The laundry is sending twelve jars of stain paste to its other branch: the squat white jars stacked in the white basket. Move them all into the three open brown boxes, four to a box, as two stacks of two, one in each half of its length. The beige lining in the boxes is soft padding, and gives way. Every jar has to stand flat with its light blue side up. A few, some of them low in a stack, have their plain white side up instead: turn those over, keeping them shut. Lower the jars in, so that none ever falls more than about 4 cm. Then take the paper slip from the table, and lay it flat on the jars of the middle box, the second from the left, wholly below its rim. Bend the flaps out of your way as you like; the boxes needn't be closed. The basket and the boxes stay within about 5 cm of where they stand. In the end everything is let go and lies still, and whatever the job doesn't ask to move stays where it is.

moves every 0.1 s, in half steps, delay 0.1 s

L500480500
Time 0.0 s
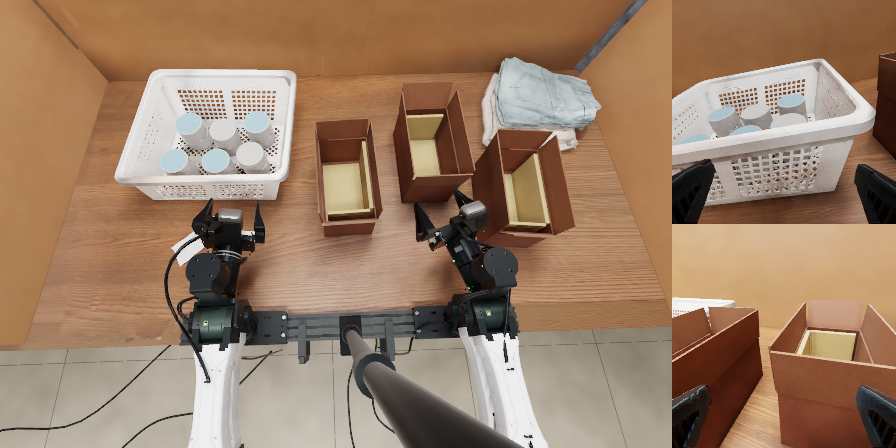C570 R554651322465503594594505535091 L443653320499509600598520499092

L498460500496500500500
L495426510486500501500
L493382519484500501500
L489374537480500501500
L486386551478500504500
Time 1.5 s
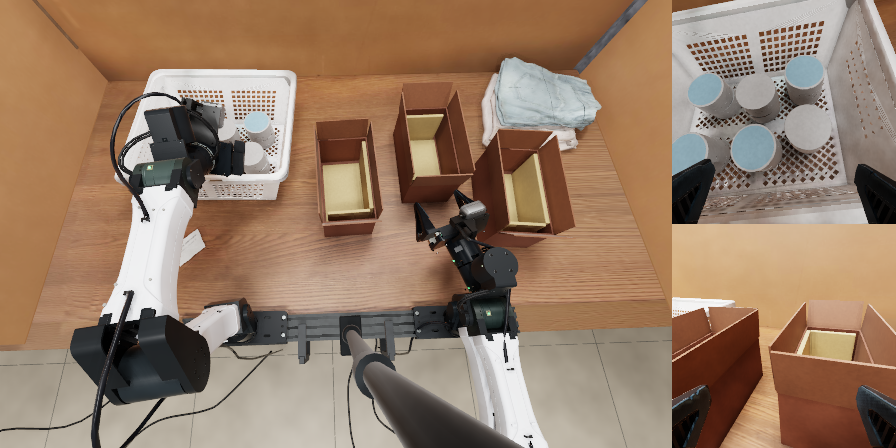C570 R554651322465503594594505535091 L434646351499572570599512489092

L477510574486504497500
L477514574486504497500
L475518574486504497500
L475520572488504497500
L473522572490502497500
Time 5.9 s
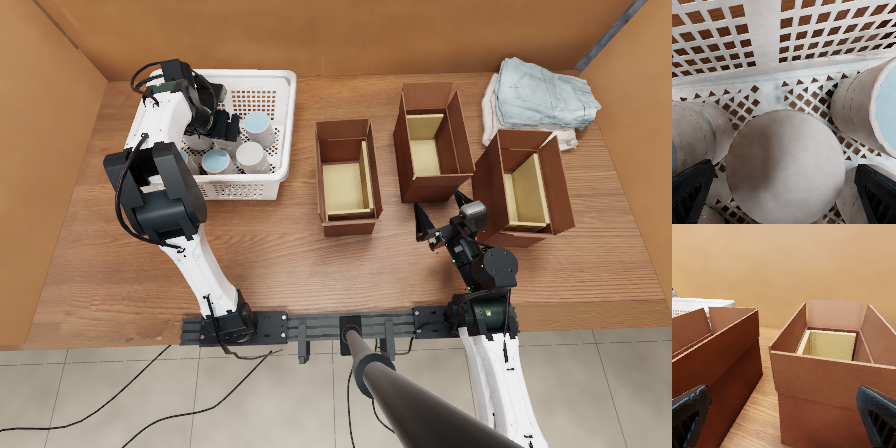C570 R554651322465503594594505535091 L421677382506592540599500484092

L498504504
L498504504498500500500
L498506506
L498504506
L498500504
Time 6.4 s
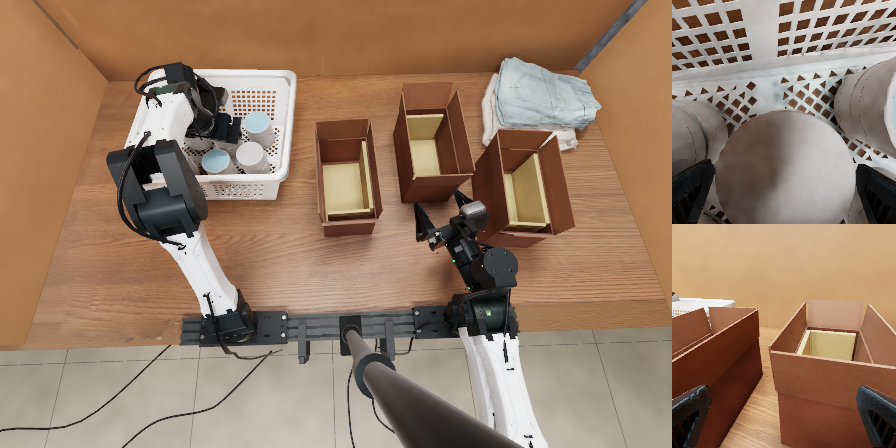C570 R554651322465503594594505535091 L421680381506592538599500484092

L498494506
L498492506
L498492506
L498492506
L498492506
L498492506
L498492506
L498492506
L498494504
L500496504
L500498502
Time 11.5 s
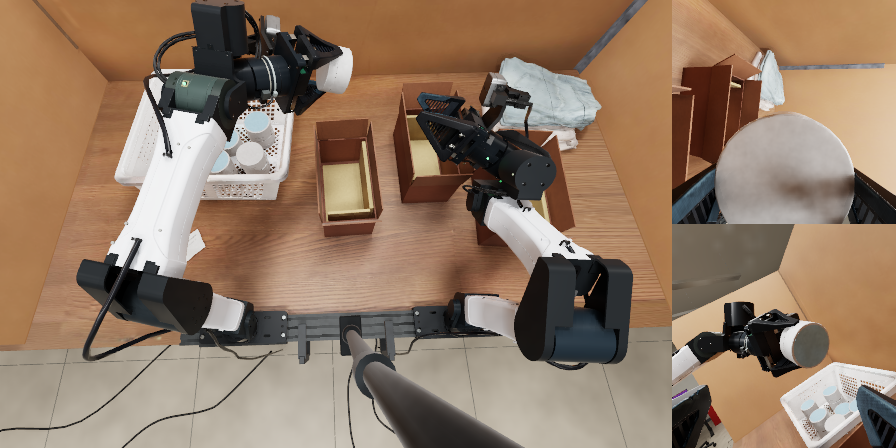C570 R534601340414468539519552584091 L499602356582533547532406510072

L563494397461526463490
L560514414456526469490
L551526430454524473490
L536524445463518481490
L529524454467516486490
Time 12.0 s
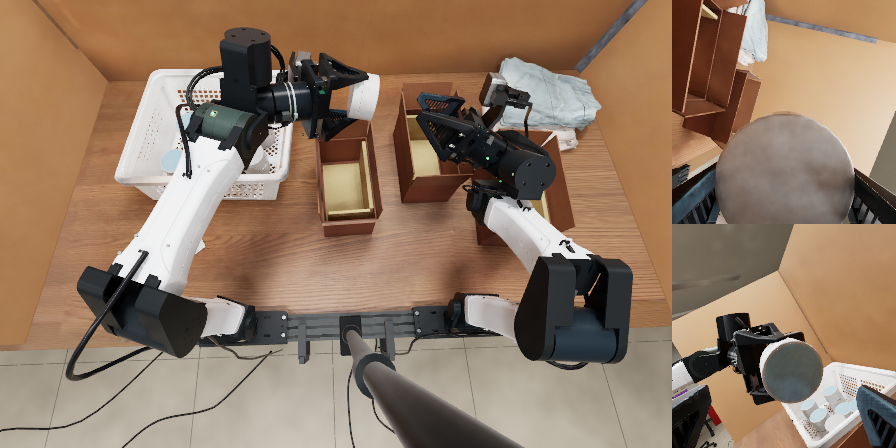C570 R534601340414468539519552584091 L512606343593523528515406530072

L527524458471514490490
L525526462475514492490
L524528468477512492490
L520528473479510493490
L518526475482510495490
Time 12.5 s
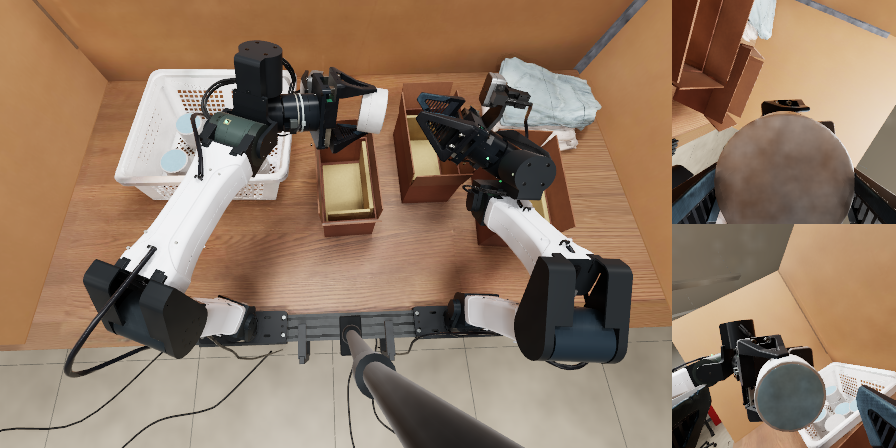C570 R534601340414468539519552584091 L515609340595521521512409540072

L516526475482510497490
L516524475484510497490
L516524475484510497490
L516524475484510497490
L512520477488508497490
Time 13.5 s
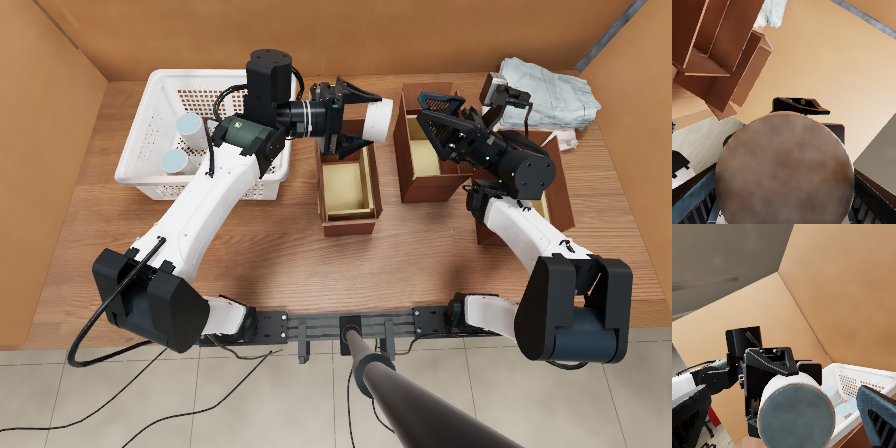C570 R534601340414468539519552583091 L518613339596521516511413549072

L507510479496506498490
L507510479496506498490
L507510479496506500490
L507510479494506500490
L507510479496506500490
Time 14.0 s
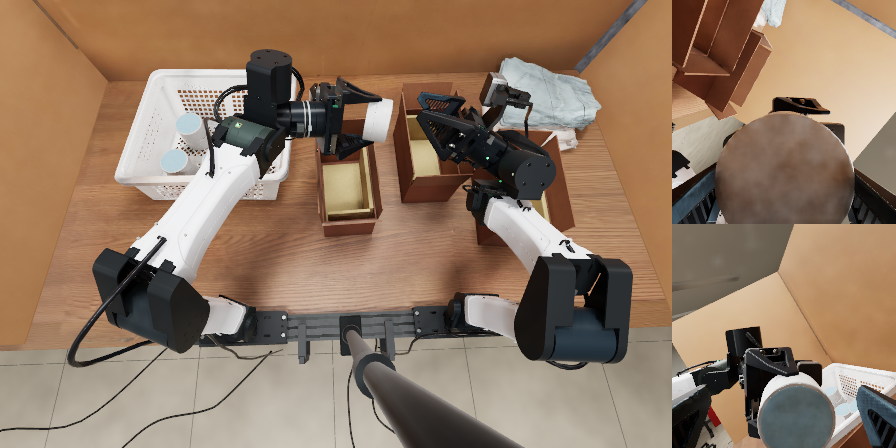C570 R534601340414468539519552583091 L518613338596521516511413549072

L507508479496506498490
L507508479496506498490
L507508479496506498490
R485500513 L507508479496504498490
R468500526 L507508479496504500490
R448500530 L507510479496504500490
R434494525508502499500 L507508479496504500490
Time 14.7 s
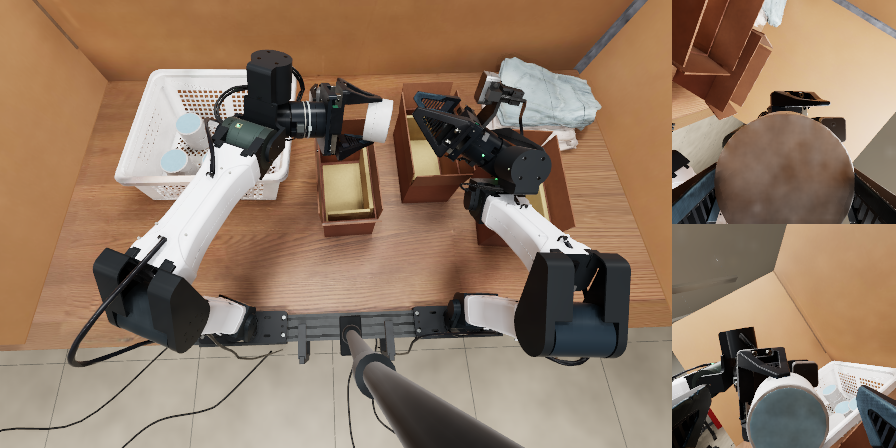C570 R531603343414469541518556581091 L518613338597521515511413549072

R442502506512504499500 L505508480496504500490
R456512495514506499500 L505508480496504500490
R471516492510506499500 L505508480496504500490
R481530489504504498500 L505508480496504500490
R489534487 L505508480496504500490
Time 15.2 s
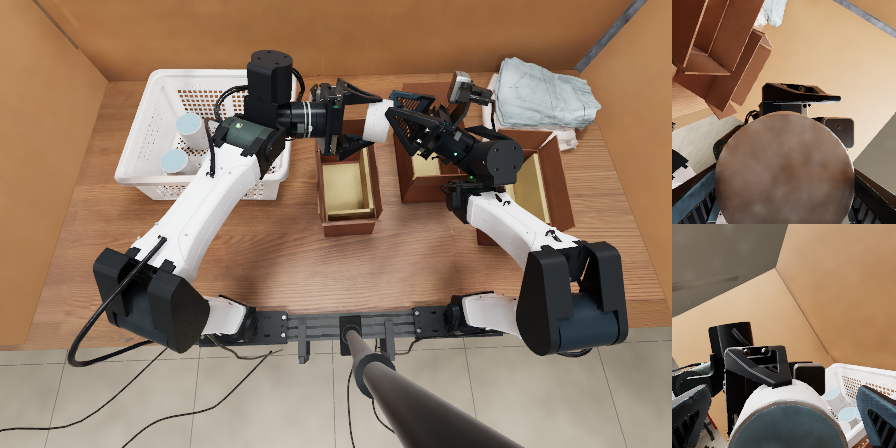C570 R522604344414467540518553583091 L518613338597521515511414549072

R491534485 L505506482
R489530485 L501498486
R489528485 L499492490
R489528485 L499490490
R489528485 L499490490
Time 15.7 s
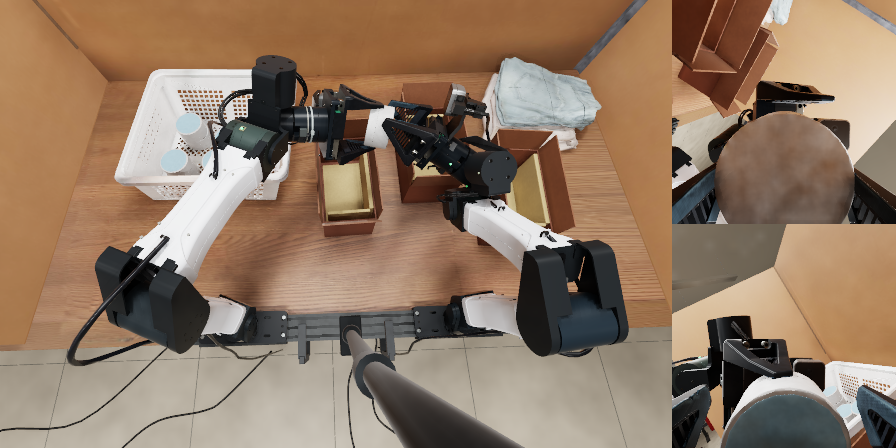C570 R522608342415467541520552583091 L519616337597522514512415551072

R489528485 L499490490
R489524489 L499490490
R491518491 L499490490
R491514493 L499490490
R491512493 L499490492
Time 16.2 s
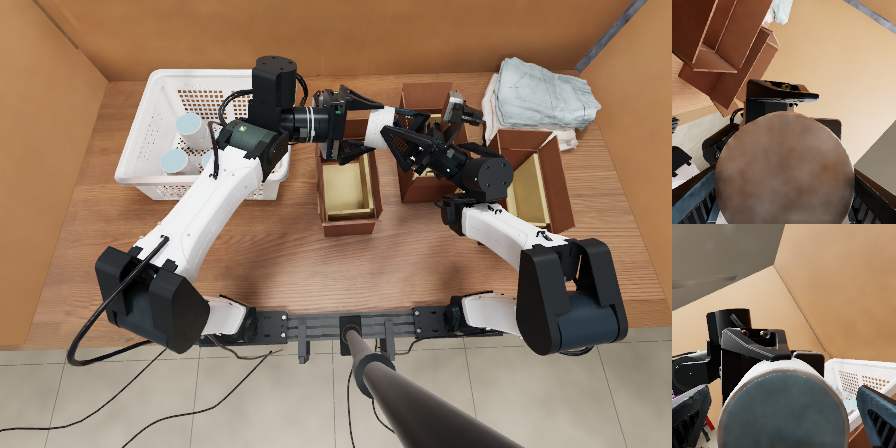C570 R521611340415467541520552583091 L519616337597522514513415551072

R491512493 L498490494
R491512493 L498494498
R491512493
R491512493
R494510494
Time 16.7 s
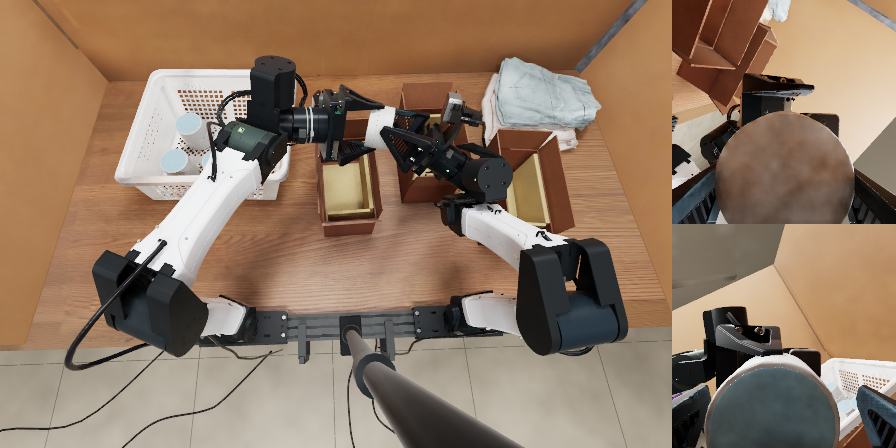C570 R521611340415467541520552583091 L519614336597522513512414550072

R496506496
R498502498
R498502498
R498502498
R498502498
R498502498
R498502498
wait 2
R498500498500500500460
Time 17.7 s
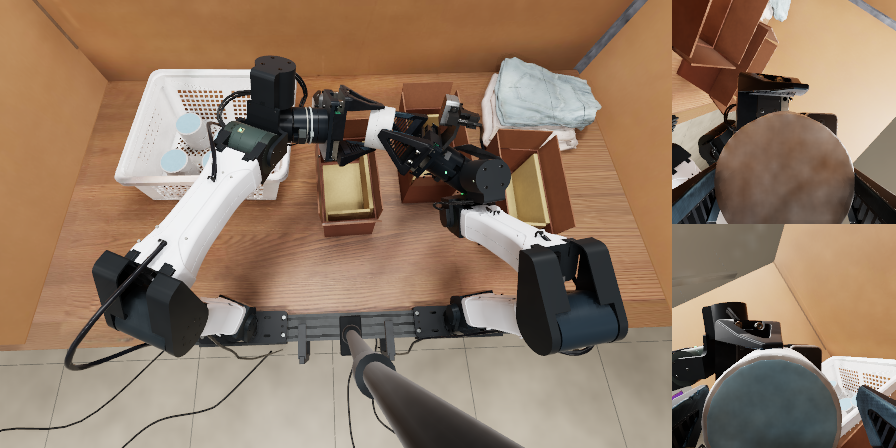C570 R521612340414468541520552583091 L519615336597522513512415550072

R498500498500500500460
R502504504498502500460 L502496496
R502504504498502500460 L502496498
R502504504498502500460 L502496498
R502504504 L502496498
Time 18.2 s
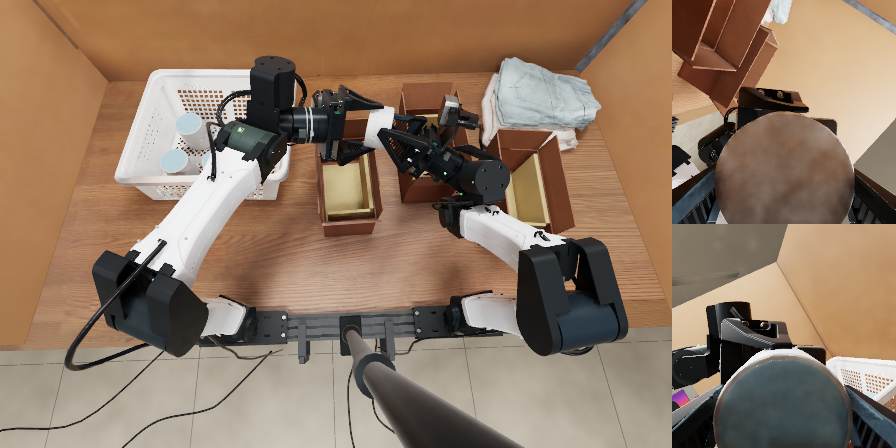C570 R520612339414467540519551584072 L518615336596522514512415551072

R502504504 L502496498
R502504504 L502496498502502498520
R502504504 L502496498502502498520
R502504504 L484498505502502500517
R502492502 L467508516500496504500
R502490500 L457518539509490509500
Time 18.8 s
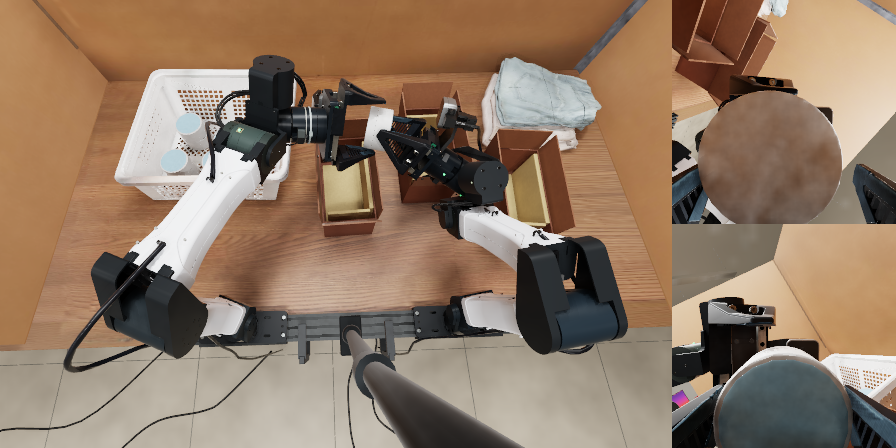C570 R520613339414468540520553583072 L518614335597521511513415550090

R502490500 L454518561519484515500
R516486505 L459524577528480524500
R531482510504502500490 L462538591532476530500
R534482532503508492490 L459560601531474538500
R530484550505514488490 L453570606529472542500
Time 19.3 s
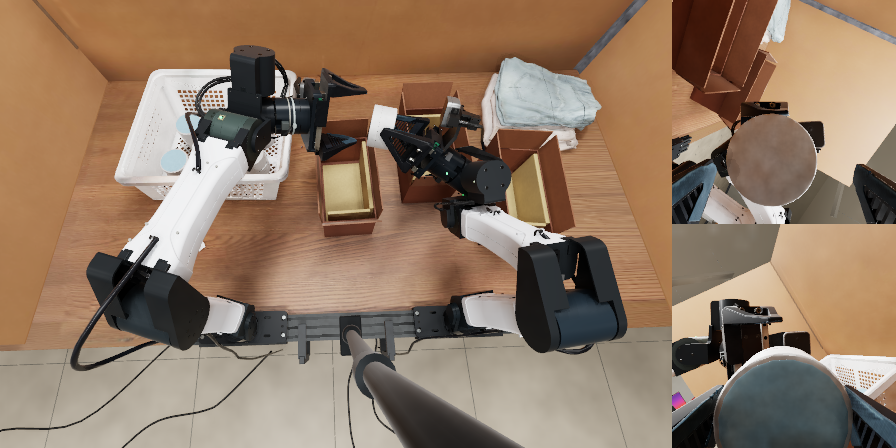C570 R523615342415471544523555581072 L509616344593529523518410541090

R519480565513518479490 L447568604531474546500
R515476573522520474490 L441566600531476548500
R518480579526522468490 L437568597528478550500
R522482581528524466490 L432572593526480552500
R526484580529526462490 L428574587524482556500
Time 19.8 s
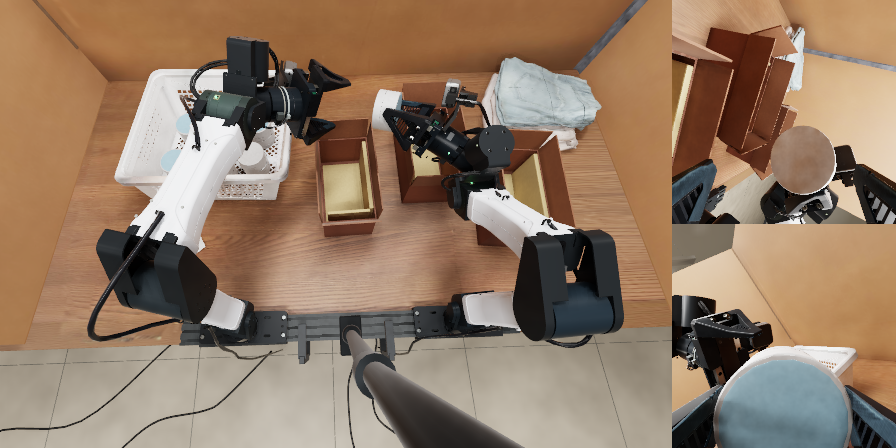C570 R526620356417486554539554574072 L501624357582543537534411530090

R528482582529524458490 L424576582522484559500
R534486580529522452490 L417574578520488559500
R537488576531520450490 L413576574518490561500
R541488567530514446490 L411576568516494563500
R541490563528510444490 L408576563513496565500
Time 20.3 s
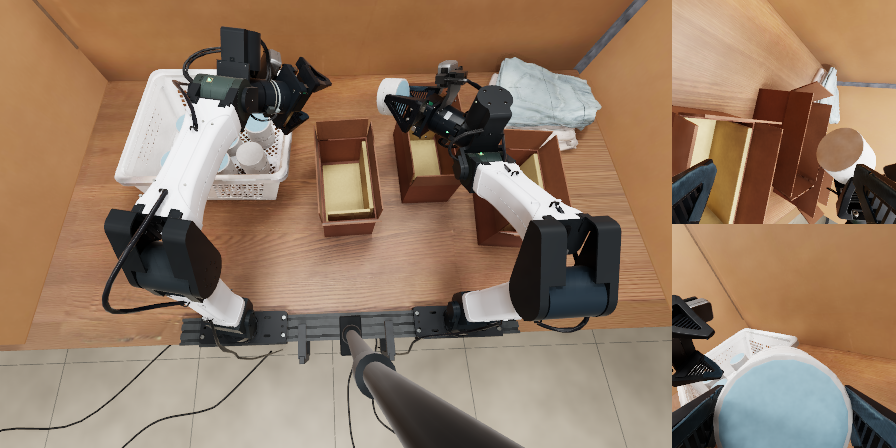C570 R531628371424510564562540567072 L488633368564560548557421522090

R544484555528504444490 L406570557509498566500
R546480549526500444490 L401568553507500566500
R547474539524494444490 L397562547505504566500
R546470533522490444490 L395558542503506568500
R546464525522484444490 L394550536499510568500
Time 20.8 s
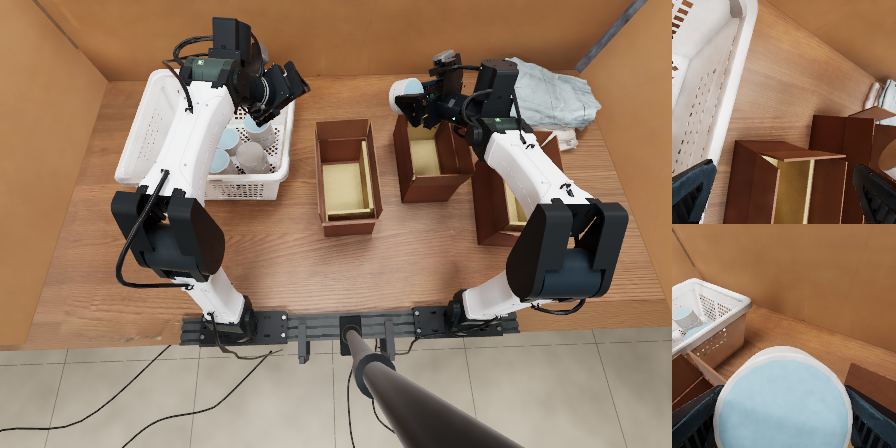C570 R540636378435539565574517565072 L473640374543575550581443517090

R547462519520480446490 L394542532497512566500
R547460511518476449490 L396546527495514565500
R546460505515472451490 L397556523490514563500
R544460497513468455490 L403574515486514559500
R542460493513464457490 L405586513484514557500
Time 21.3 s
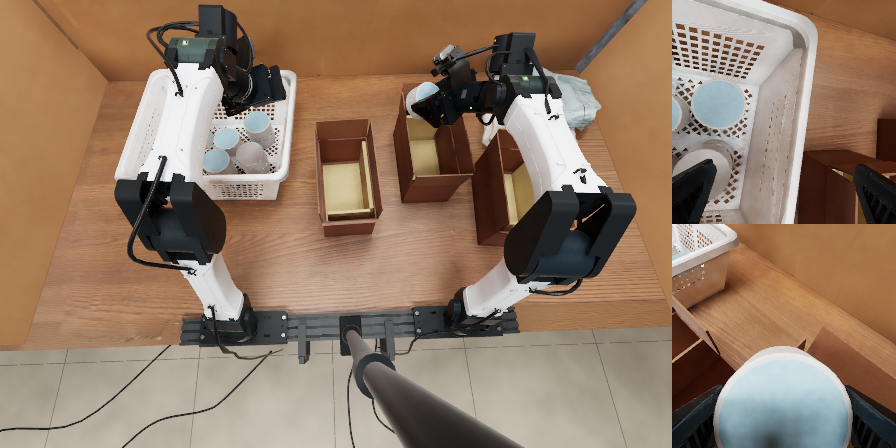C570 R549638377445564553568498573072 L457643377520586547596473508090

R539460485511460461490 L415594512483512549500
R535460482510456465490 L425602511481510543500
R530460476510452469490 L445600512482506533500
R526460472510450473490 L458598507482502525500
R518470467510448477490 L468582502483500517500
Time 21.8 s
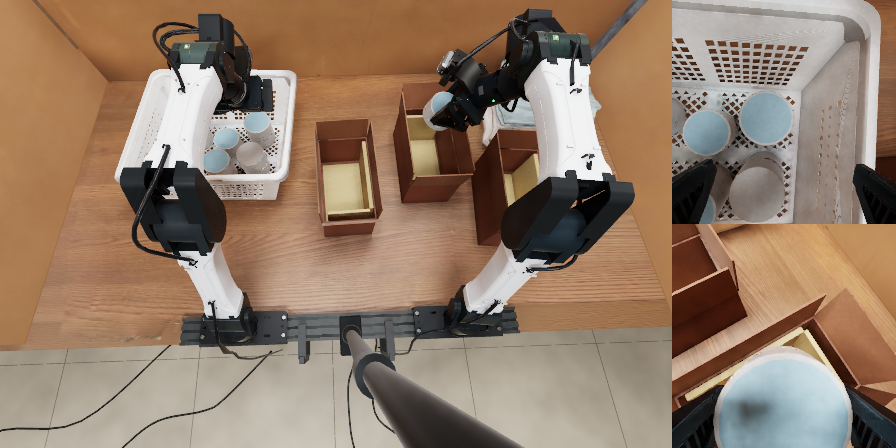C570 R557637368452582532546492588072 L447651381506589544600493501090

R512480465511448481490 L472566498485498515500
R502494466511448487490 L474558496485496513500
R496500470511452491490 L474558494485496511500
R494498478512460495490 L475558494485496511500
R491504481506466498490 L475558494485496511500
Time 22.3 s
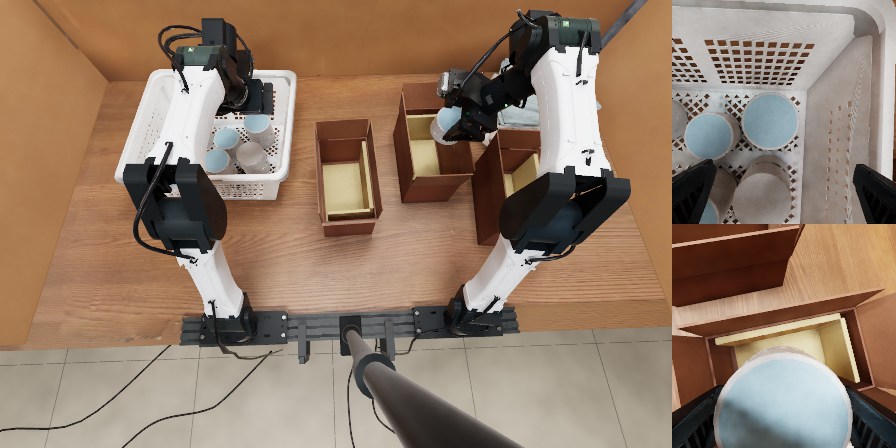C570 R559638359456588516515489598072 L447653381504590544600495499090

R487508483502472500490 L475556494485496511500
R487512487498478502490 L475558494485496511500
R485514489498482504490 L475558494485494511500
R483510493498486506490 L475558494485494511500
R484506497496490506490 L475558494485494511500
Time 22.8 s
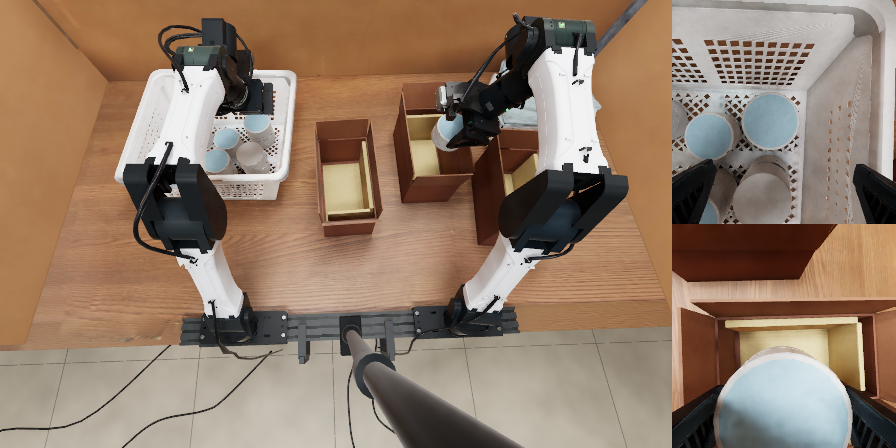C570 R559641357459590510499488599072 L447653381504590544600496499090

R484506503496494506490 L475558494485494511500
R484508507497496508490 L475558494485496511500
R485498509501498508490 L480548495487496509500
R484490507503498508490 L484530497492498507500
R484486507505500508490 L488514499
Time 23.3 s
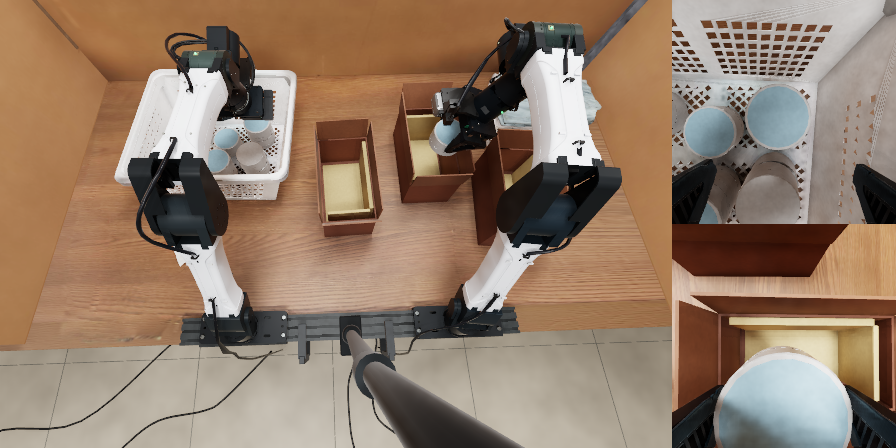C570 R559645356459591505496492600072 L445659381501592539600498501090

R484484507505500508490 L490512497
R484484505503500510490 L492510499
R484484505503500510490 L492510499
R484484507505500510490 L492508499
R484484507505500510490 L492510499
R484484505505500510490 L492508499
R484484505503500510490 L492510499
R484484503503500510490 L492510499
R484484505505500510490 L492508499
R484484507505500510490 L492508499
R484484505503500510490 L492508499
R480502501497498508490 L486532507
R474522504492496507490 L483556515494498502500
R476548504488496507490 L483582521492498503500
R482568499484496507490 L486596523492498503500
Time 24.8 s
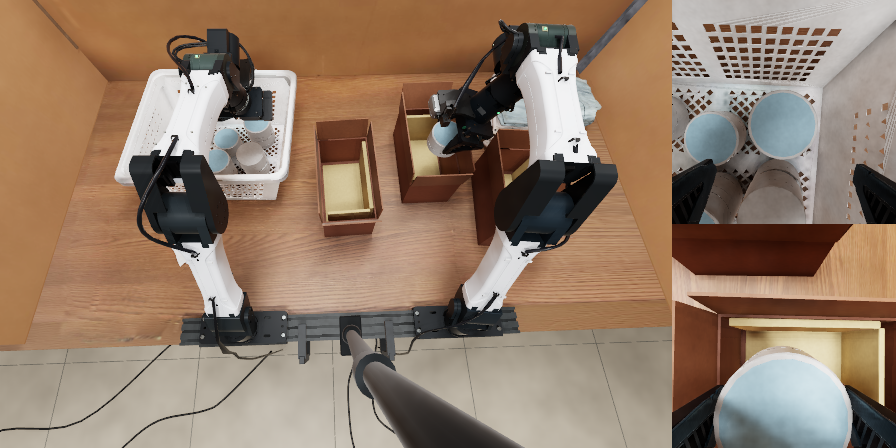C570 R558648356459591502494495600072 L443663383500592540600499501090

R488578499486500507490 L491588521492498503500
R488578499492500507490 L493572517494500502500
R488574499497500508490 L495550512
R486572497497500508490 L494538506
R484572497499502508490 L498520502
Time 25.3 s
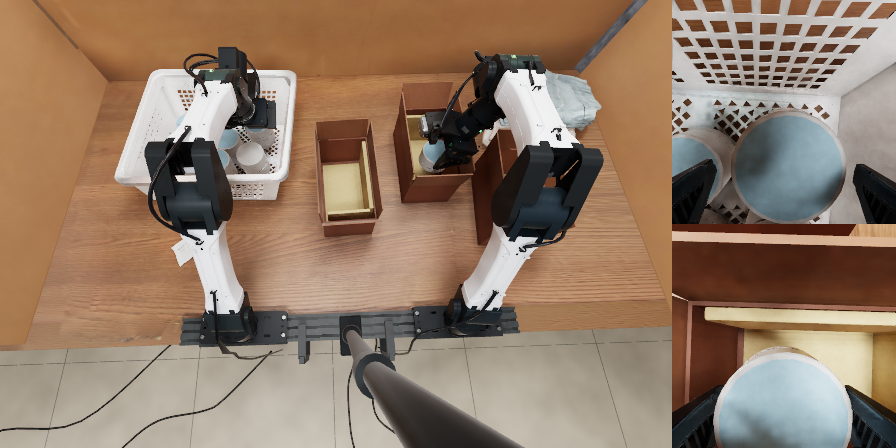C570 R558666356460592496493501600072 L443676388500592538600500502090

R482570497498502506490 L500510500498500502500
R482546495496502506490 L502506500
R480536495496502506490 L502506500
R480532499498504504490 L502506500
R480530499 L500506500
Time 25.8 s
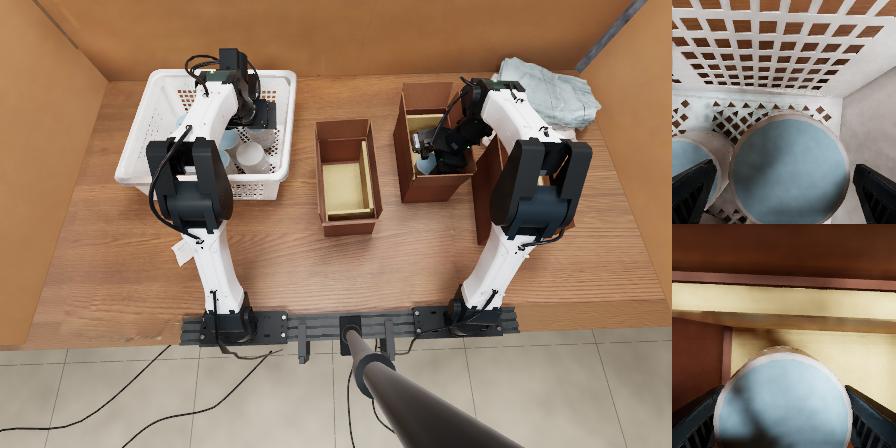C570 R557678356461592496491501600072 L443677388499592538600500502090

R480528497496504504490 L500506500
R480526499496504504490 L500506500
R480522497496504504490 L502506500
R482516497496504504490 L502506500
R484512499498506504490 L500506500
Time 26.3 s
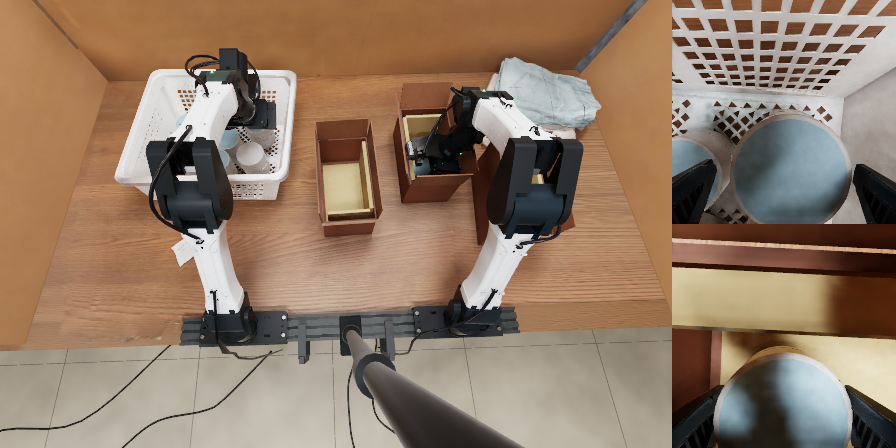C570 R556684356464593496491501600072 L442677388499592538600500502090

R482512501498504506490 L500506500
R490508501498506506490 L500506500
R496502500496508506490 L500506500
R496500502496508506490 L500502500
R494500502497508508490
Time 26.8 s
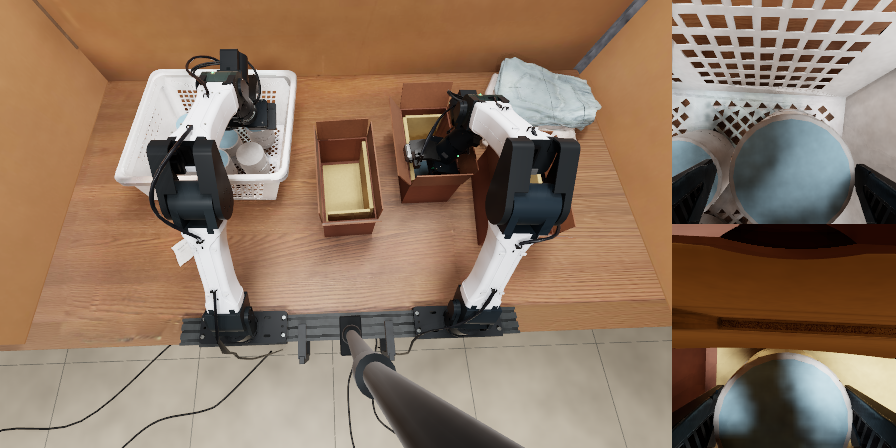C570 R556686355465594496491501600072 L442678388499593538600500502090

R492498503499506508490
R490498503499506508490
R490498503499506508490
R492498503499506508490
R492498501499506508490
R492498501499506508490
R492496503499506508490
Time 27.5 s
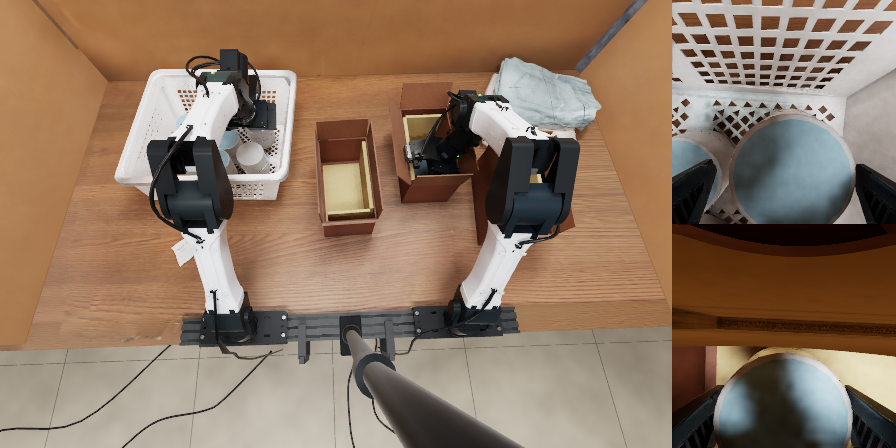C570 R556687355465594496492501600072 L442678388499593538600501502090

R490496503499506508490
R490496503499506508490
R492496503499506508490
R492496503499506508490
R490496503499506508490
R491484511503506508514 L501482508506500500460
R491470519507506508508 L501464512510500499460
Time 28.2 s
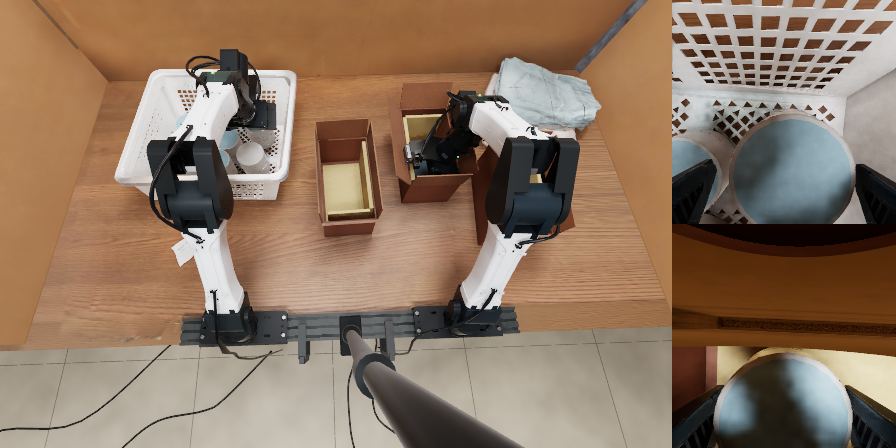C570 R556687355465594496492501600072 L442678388499593538600500502080

R496446524511506509506 L501436512512500499460
R498422530515506513500 L501408510516500499460
R504392528515504515500 L506376502518502499460
R508370524515504519500 L509352491520504499490
R502348522517504517500 L516320477522510500490
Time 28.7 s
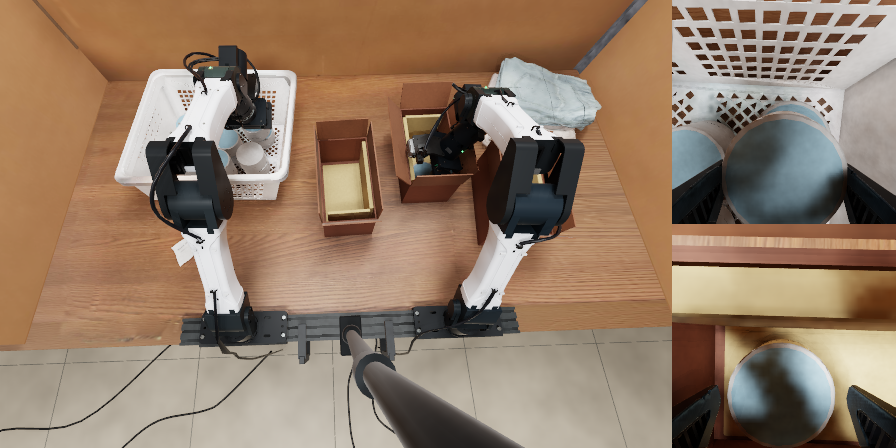C570 R558679356464593494493503600080 L442674384499595533600501502072

R494380525519502515500 L513336491528510500490
R489378521519502515500 L521326486530512500490
R489370511515502513500 L530342466524516498490
R491354511517502513500 L536346447520520499490
R491360515525502512511 L540360439522524498490
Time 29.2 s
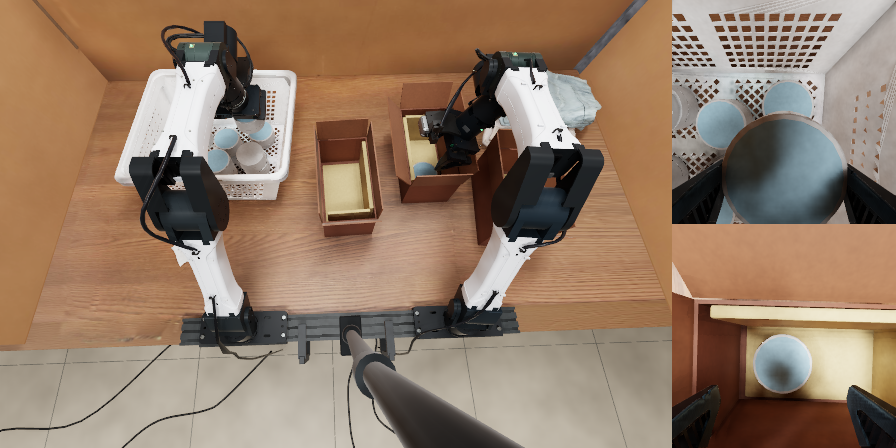C570 R558660356462592496493501600080 L443656378499594534600502498072

R493376511529502514511 L542376435524526496490
R492402505527502512506 L541410423518526497490
R490414503525502512500 L540448409510526497490
R490432501519502513500 L540472407506526498490
R490446501515502513500 L538478409506526498490
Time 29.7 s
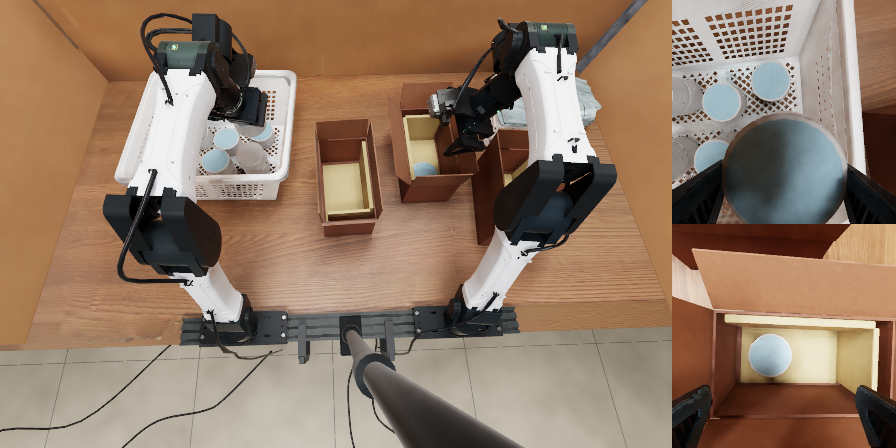C570 R558646357461592505492491599090 L449643364504592538599502485072

R490470499507504512500 L536468413512526495490
R490486499501504512500 L534464413514526495490
R490504497495504512500 L532458416516526495490
R489520493489504513500 L532458416518526495490
R490516495489504513500 L532460414518526497490
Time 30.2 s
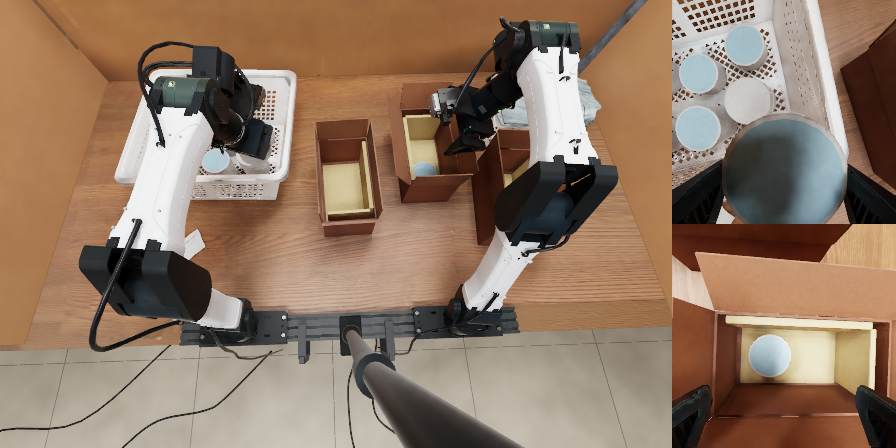C570 R558646357460592504492492599090 L453642347508593537596502472072

R490508499493504513500 L530462412518528497490
R490500501497504512500 L528472414518526495490
R490498501497504512500 L526482414514526495490
R490496501497504512500 L525510428512524495490
R490496503499504512500 L524534442510522495490
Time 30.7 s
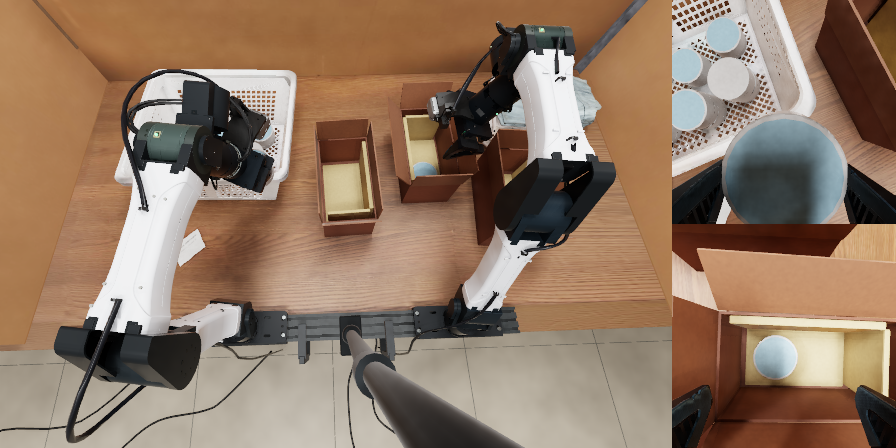C570 R558648356460592502492495600090 L457639331514590542591505460072

R490496503499504512500 L523556454508520495490
R490496503499504512500 L521562458506518496490
R490496501497504512500 L519564461506516496490
R490496501497504512500 L519564463506516496490
R490496503499504512500 L520564467504516496490
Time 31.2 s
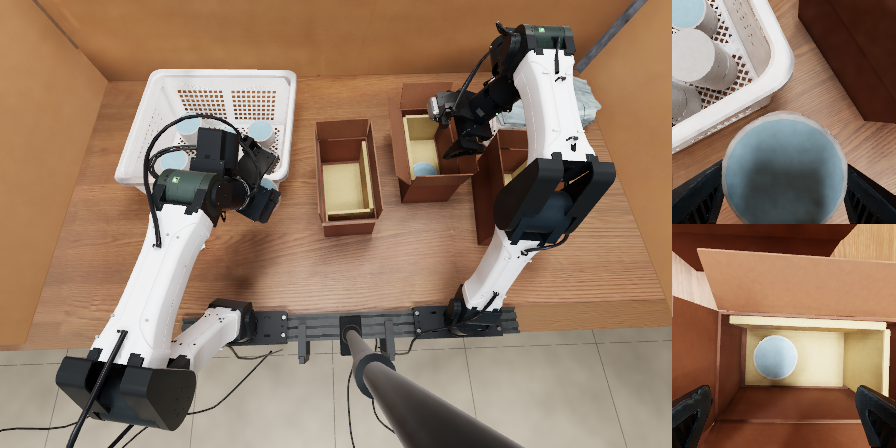C570 R558648356460592502492495600090 L458654323517590541588505452072

R490496503499504512500 L518566469500516496490
R490496503499504512500 L518568471498514496490
R490496501497504512500 L518568471498514496490
R490496501497504512500 L518568467498514494490
R490496503499504512500 L516562467498514494490
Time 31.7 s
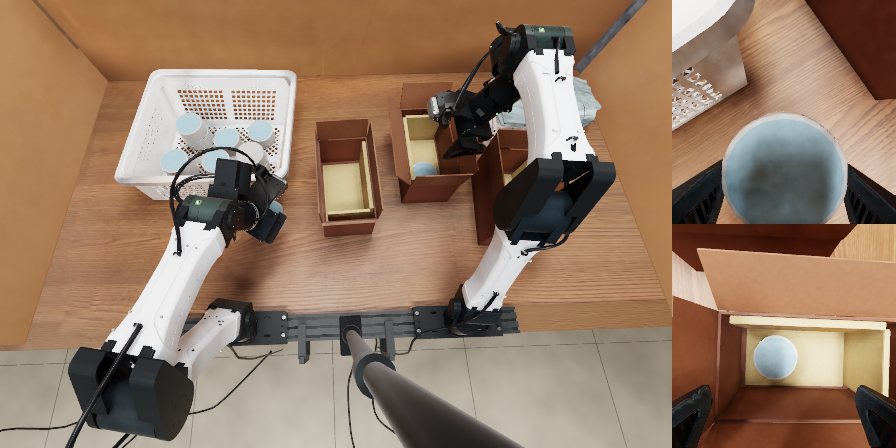C570 R558648356460592502492495600090 L459671317518592535585504447072

R490496503499504512500 L516540475500512494490
R490496503499504512500 L517530481502510494490
R490496501497504512500 L517528485504510494490
R490496501497504512500 L515532481502510494490
R490496503499504512500 L513522485500508494490
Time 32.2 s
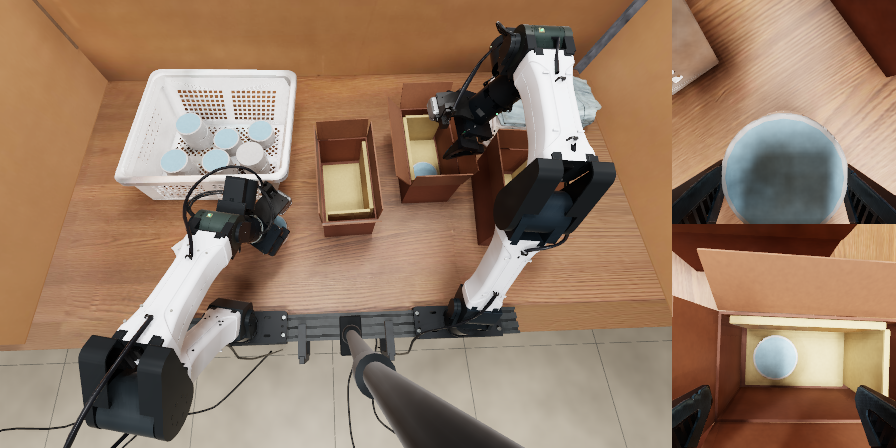C570 R558648356460592502492495600090 L460681313519593531583502444072

R490496503499504512500 L516516493502506494490
R490496503499504512500 L516514499504506494490
R490496501497504512500 L514518495502506494490
R490496501497504512500 L514520493502506494490
R490496503499504512500 L514516495502506494490
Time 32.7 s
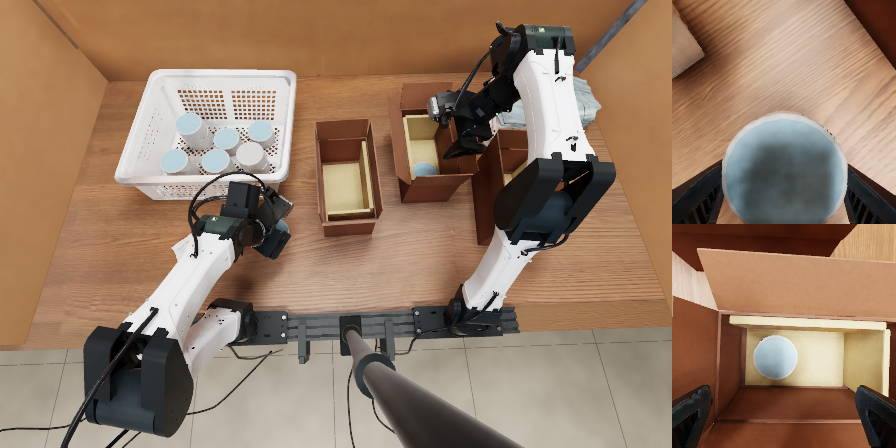C570 R558648356460592502492495600090 L460685313519593531582502443072

R490496503499504512500 L514516495502504494490
R490496503499504512500 L514516495502504494490
R490496501497504512500 L514510495502504494490
R490496501497504512500 L512506493502504494490
R490496503499504512500 L514502495502504494490
